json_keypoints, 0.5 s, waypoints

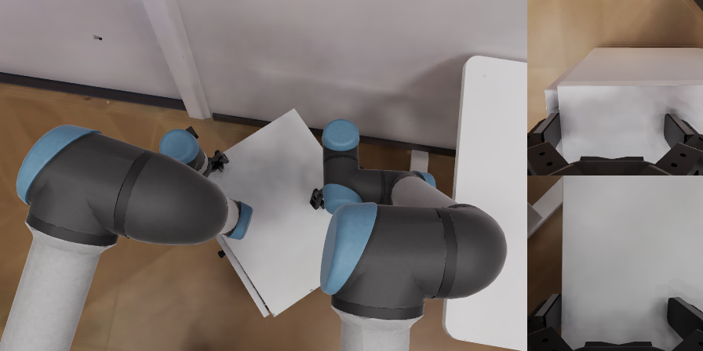R 585 -83 -277, -27 -16 -95, -67 74 6, 85. L 581 266 -274, 1 -8 -100, 68 -73 6, 85. Camera 320 69 989, 23 4 -97, 16 -99 0
{"right": {"points": [617.4, -64.2, -162.5, 620.4, -122.1, -280.0, 550.3, -44.2, -273.2]}, "left": {"points": [580.1, 275.4, -154.8, 616.9, 227.8, -271.1, 545.6, 304.7, -277.7]}}

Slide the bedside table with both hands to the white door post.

{"right": {"points": [609.5, -53.9, -163.3, 610.4, -111.8, -280.8, 542.4, -32.6, -273.7]}, "left": {"points": [585.9, 278.8, -154.8, 621.8, 228.8, -270.4, 553.3, 307.9, -278.2]}}
